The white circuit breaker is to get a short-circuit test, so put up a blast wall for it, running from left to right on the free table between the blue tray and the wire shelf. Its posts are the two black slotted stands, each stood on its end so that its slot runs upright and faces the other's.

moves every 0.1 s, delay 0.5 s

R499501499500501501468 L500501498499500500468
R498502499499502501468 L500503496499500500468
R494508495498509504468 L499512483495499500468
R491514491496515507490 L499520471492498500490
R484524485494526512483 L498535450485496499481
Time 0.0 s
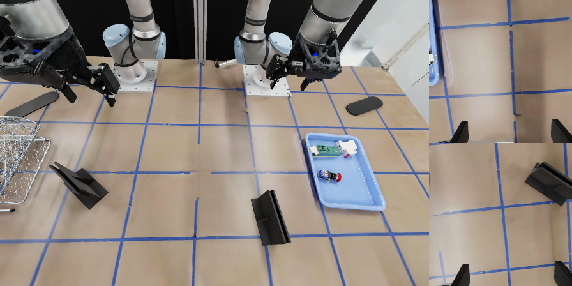C560 R434586322498600498400498506087 L560593349503599510400503504088

R478533479492535517500 L497546433480494499495
R472540475490543521500 L496557418475493499500
R469545472488548523500 L496563409473492499500
R467548470487551525500 L495567403471492499500
R466549469487552526500 L495569401470492499500
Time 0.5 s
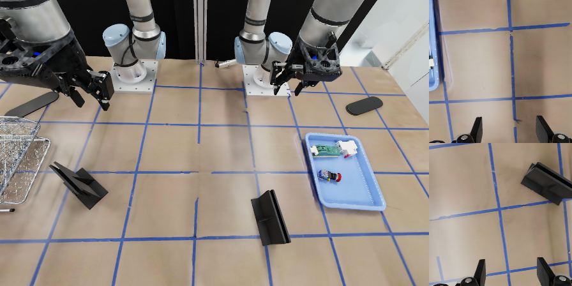C560 R432588320494600497401494515055 L559596344503600506400503503056

R465549469486553526500 L495569400470492499500
R465549469486553526500 L495569401469492499500
R465548469486554526500 L496564409472492499500
R466549469486554527500 L496559417474493499500
R466549470487554527500 L497546436480494500500
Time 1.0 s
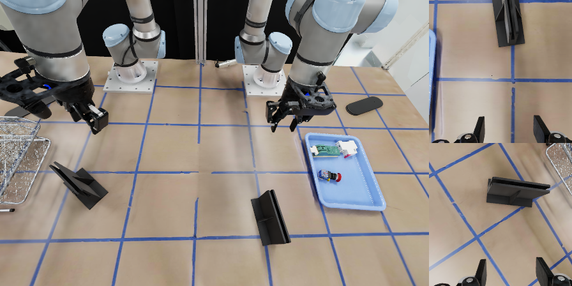C560 R423601312469595496423477559055 L558614318505598479400504494056

R466550470487554527500 L498535453485496500500
R466550470487553527500 L498523471491497500500
R465550470487553527500 L499513483494498500500
R467547472487551526500 L499507491497499500500
R469545473488548525500 L500503495
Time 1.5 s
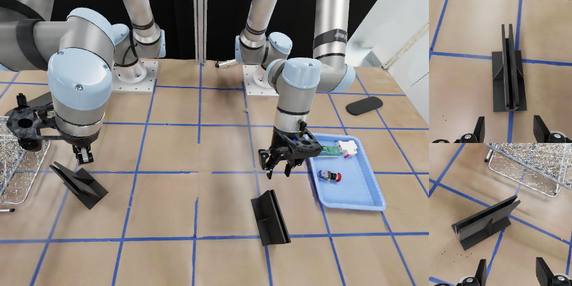C560 R412616303445583509475473593055 L557633289509587452401502485056

R474537478490540520500 L500501497
R479530483492532516500
R486521489495522511500
R491513493497514507500
R495507496498508504500
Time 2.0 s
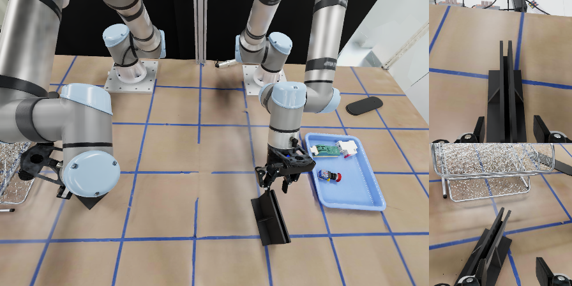C560 R402630294435569533534487593055 L557639282510583445401501483056

R497504498499504502500
R499502499
hold
hold
hold
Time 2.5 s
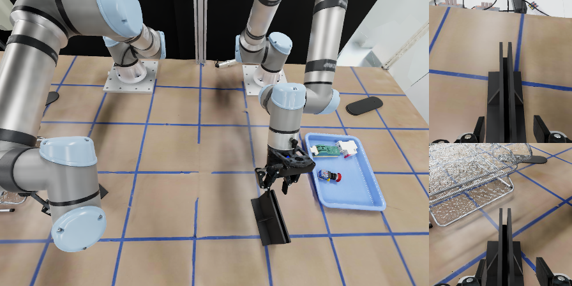C560 R397638290437562546559499581055 L557639282510583445401500483056

hold
hold
R500501500 L500502500
R500503500 L500503500
R500506499 L500507499
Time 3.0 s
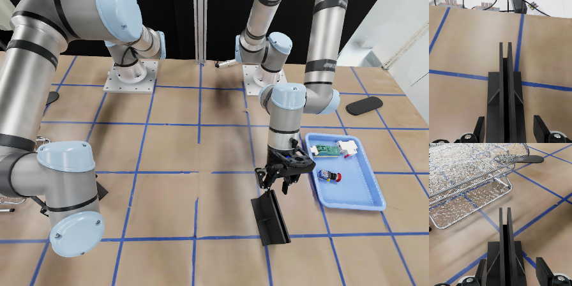C560 R397638290437562547560500580055 L557639282510583445401500483056

R500510500 L500511499
R500513499 L500514499
R501516499 L500516499
R501517499 L500517499
R501517499 L500518498
R501517500 L500518498
R501517500 L500518498
R501517500 L501518499
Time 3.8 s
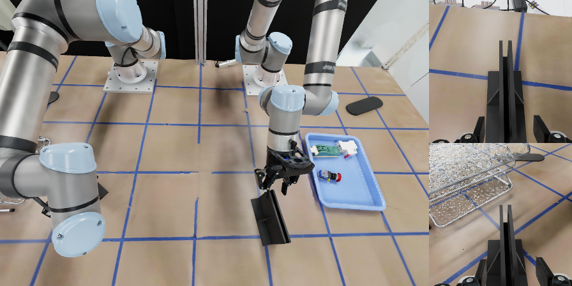C560 R397640290437562547560500580055 L557641282510583445401500483056

R501517499 L501518499
R501517499 L501518499
R502517499500499500500 L501518499
R502517499 L500519498
R502517499 L500519498
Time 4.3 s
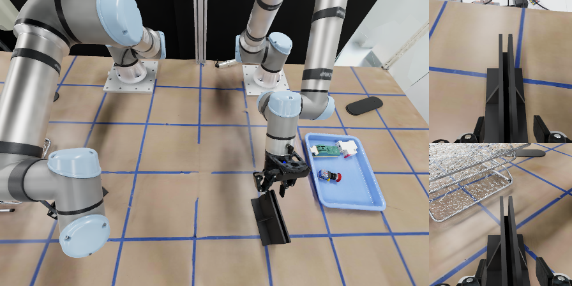C560 R397645289437562547560500580055 L557646281510583445401500483056

R502516500 L500518498
R501515500 L500517499
R501511500 L500513499
R501508500 L500510500
R501504500500499500460 L500506500500500500460
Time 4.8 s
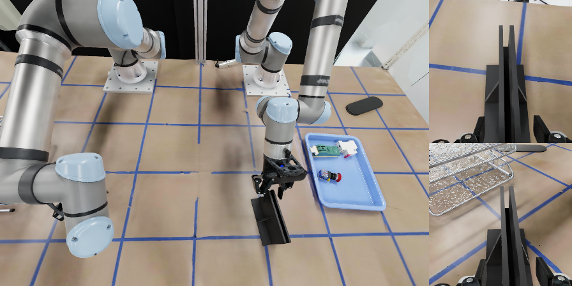C560 R397650289437562547560500580055 L557651280510583445401500483056

R501502500500499500460 L500504500500500500460
R501501500500499500460 L500502501500500500460
L501502501
R501499500500500500461 L501501501500500500460
R501499500500500500476 L500501500500500500472
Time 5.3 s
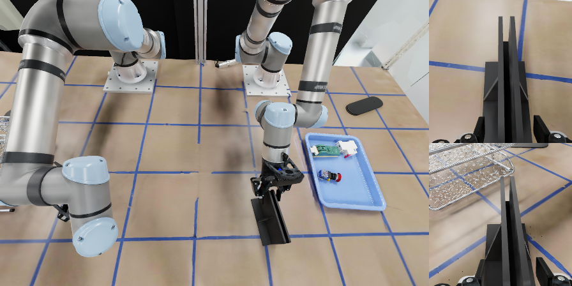C560 R397654289437562547560500580055 L557654280510583445401500483056

R501499500500500500479 L500501500500500500479
R500499500500500500479 L500501500500500500479
R500499500500500500479 L500501500500500500479
hold
hold
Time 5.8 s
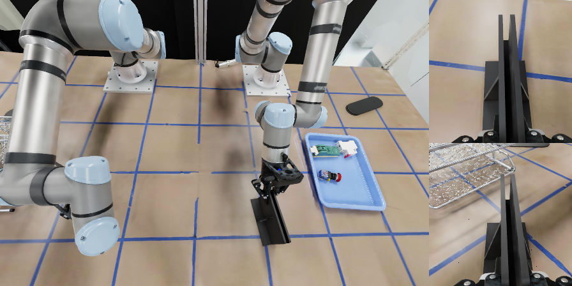C560 R398654289437562546559500581022 L557655280510583444401500483022

L500498501
L500494501
L500478501
L500461501
L500441500500501499490
L499426499
L496429503504504496490
L493436508507507494490
L486453517515515488490
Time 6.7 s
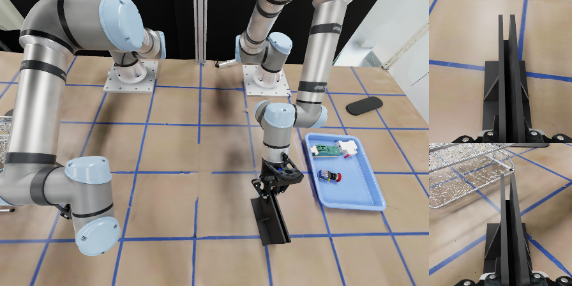C560 R398654289437562546559500581022 L557653281510583445402500483022

L480468525521521483490
L475479533527527478490
L471486539531532474490
L468490543534535471490
L467491545536536470490
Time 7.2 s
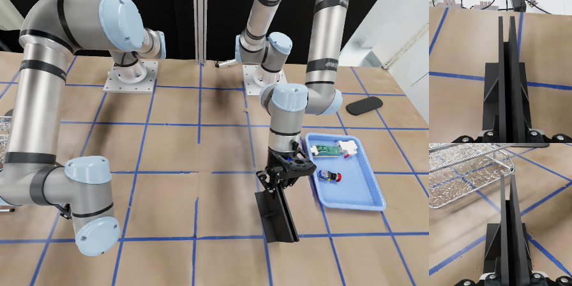C560 R398654289437562546559500581022 L556635282511585448401505487022

L467492546537537469490
L467493546537537469490
L467493546537538469490
L467493545538538469490
L467493545538538469490
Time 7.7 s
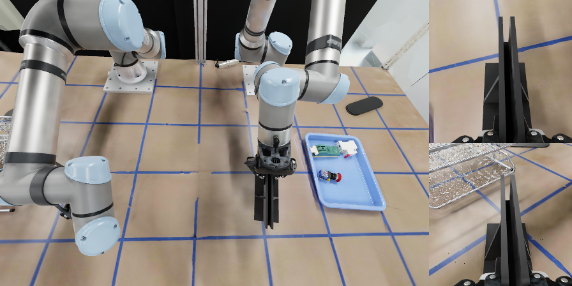C560 R398654289437562546559500581022 L548631292522593472407528522022

L467492544538537469490
L467492544538537469490
L466492544537537469490
L468492541536536471490
L469493538534534472490
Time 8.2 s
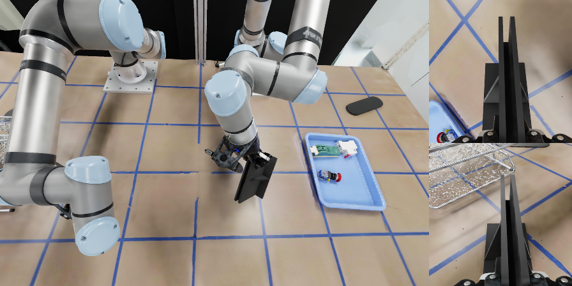C560 R398654289437562546559500581022 L538631307546589496436537567022

L475499531528528477490
L479506524522522482490
L486519516514515488490
L491530510509509493490
L495535505505505496490
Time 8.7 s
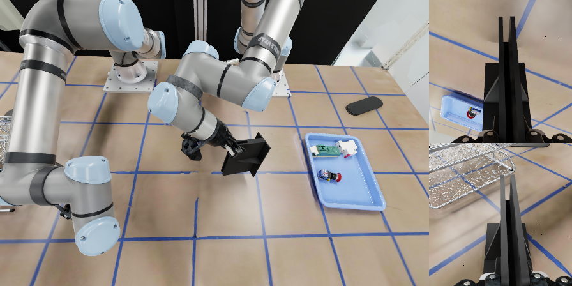C560 R398654289437562546559500581022 L528630320572569504477518596022

L497537503502503498490
L498530501
L499524500
L499516500
L499510500
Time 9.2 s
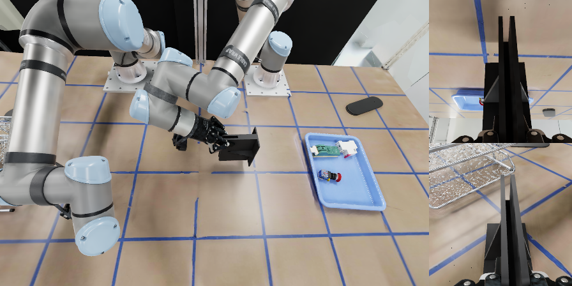C560 R398654289437562546559500581022 L524635326582557502497501600022

L499505500
L499502500
hold
hold
hold
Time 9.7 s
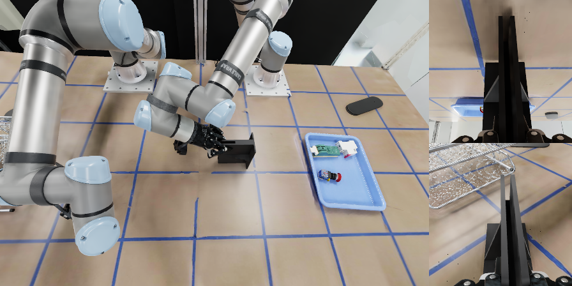C560 R398654289437562546559500581022 L523643327583556501498501600022

L499501500500500500529
L499500501500500500529
L499500501501500500529
L499500501501499500529
L498496500500500500522
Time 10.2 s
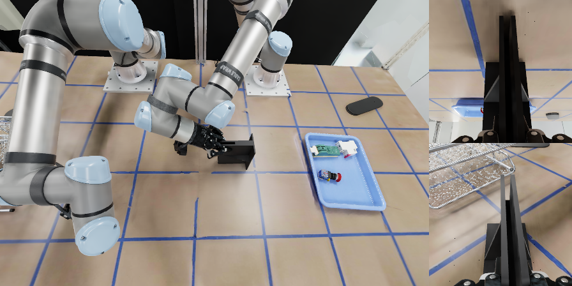C560 R398654289437562546559500581022 L523643327583556501499501600022

L496492500500500500507
L486479499
L476467499
L468454499
L462445499
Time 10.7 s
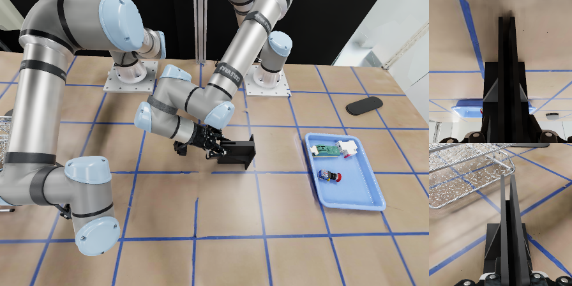C560 R398654289437562546559500581022 L523644327583556501498500600051

R500497500 L479448499499499502500
R501493500 L497453500499498504500
R502477500 L533463501498497507537
R503461500 L564470502498496510537
R506442500 L593476503497496512537
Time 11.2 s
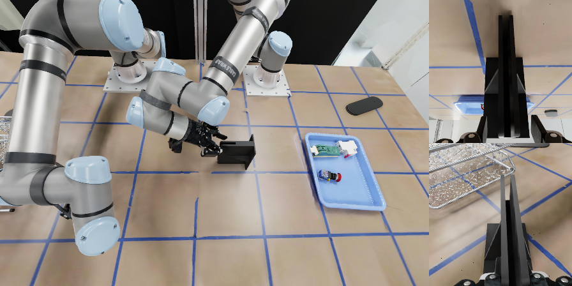C560 R398654289437562546559500581022 L517636327583556501499500600051

R508429500499501500490 L612481504497495514537
R513432503495505502490 L623483506496495515524
R518439506491509503490 L629485508496494516510
R526456511483517505490 L630489516496494516500
R534471516476523508490 L629494523496494516500
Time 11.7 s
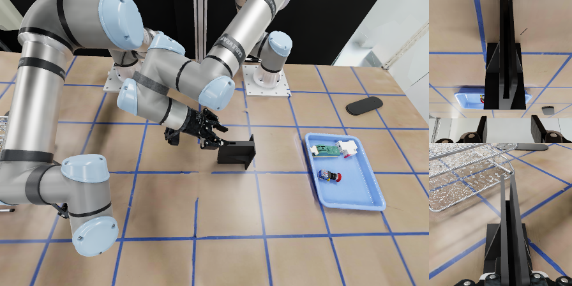C560 R398648289437562547559500581022 L524624326579561502496501600064

R542483521469530510490 L626501535496495516500
R548490525464535511490 L623507545496495516500
R552495527460539512490 L620513554496495516500
R554497529458541513490 L617516560495495516500
R555498529457542513490 L616519564495494516500
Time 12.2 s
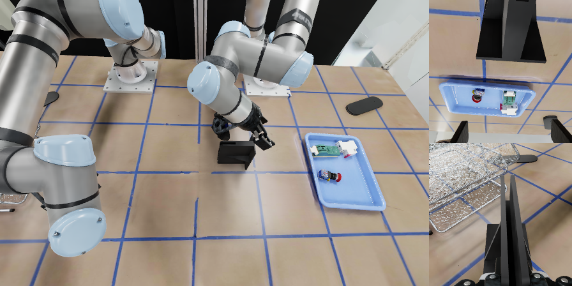C560 R403631291439564547566509574022 L561621328568573505489503599088

R555498529457542513490 L615520566495494516500
R555498529457542513490 L614521567496494516500
R555498529457542513490 L614521568496495515500
R555498529457542513490 L613521569496495515500
R555498529457542512490 L613521569495495515500
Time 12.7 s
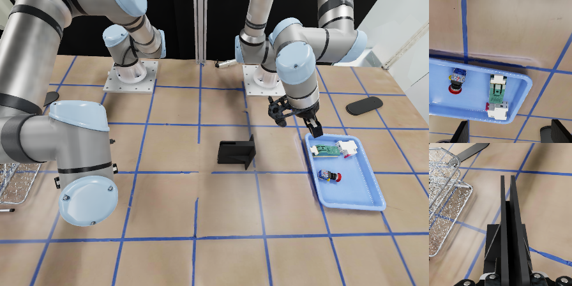C560 R417629299447575541584541534022 L599624343554584506483504598088

R555497530457542512490 L612520571495495515500
R555497530457542512490 L612520571495494515500
R555497530457543512490 L612520572496494515500
R554497529457543513490 L612520573496494515500
R554497529457542513490 L612521573496494516500
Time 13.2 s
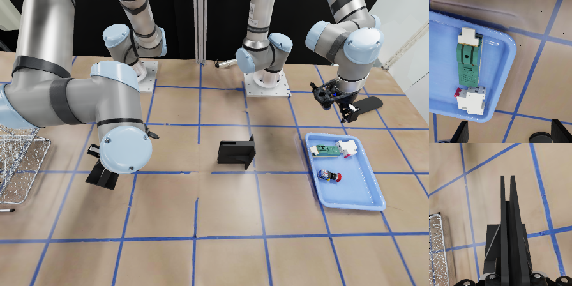C560 R434629308451583527579556474022 L634631362538592506476504597088

R554497529457542513490 L613520574496494515500
R551497527459539512490 L611521573496495516500
R548497526461537511490 L610521573496495515500
R538504521468530509490 L599524565496495514500
R530511517475524507490 L588527558496496512500
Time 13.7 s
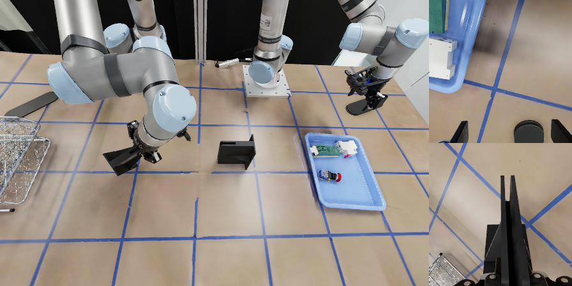C560 R451629316448584512548541423022 L668638383522597504470503595088

R520525512484515505490 L566537544497497509500
R513536507490509503490 L547546532498497506500
R508539503495505502490 L529554520499498504500
R504539502497502501490 L517559511
R502531501 L509555506
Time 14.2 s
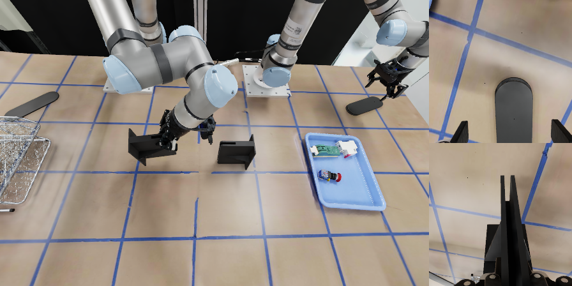C560 R465629324440580501510509401022 L700645404506600501464501593088

R501525501 L504549503
R501517500 L501535502
R501511500 L501523501
R501507500 L500513501
R501504500 L500507500
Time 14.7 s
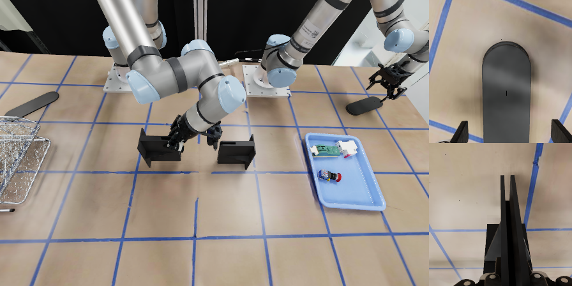C560 R467639325438578499502501400022 L711660411501600500462501592088

R501502500 L500503500
hold
hold
hold
hold
